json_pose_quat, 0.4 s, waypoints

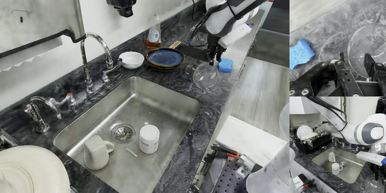R 374 -367 131, -14 -28 -95, 36 88 -31, 37. Camera 194 451 545, 43 -62 -65, -80 -60 5
{"arm": {"position": [0.374, -0.367, 0.131], "rotation": [0.043, -0.195, -0.968, 0.151], "gripper": 0.037}}

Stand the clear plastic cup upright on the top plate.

{"arm": {"position": [0.369, -0.384, 0.090], "rotation": [0.035, -0.211, -0.963, 0.164], "gripper": 0.038}}
